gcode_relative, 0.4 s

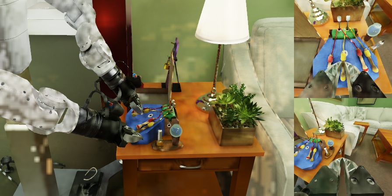R 479 -281 151, 77 36 -53, 42 -91 0, 7. L 474 -5 81, 57 2 -82, 3 -100 -1, 7. Camera 527 -976 681, -2 87 -49, 100 3 0

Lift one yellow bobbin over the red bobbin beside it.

T2 G91 G1 X15.3 Y57.0 Z0.7 A6.3 B1.3 C-16.7 S2.8
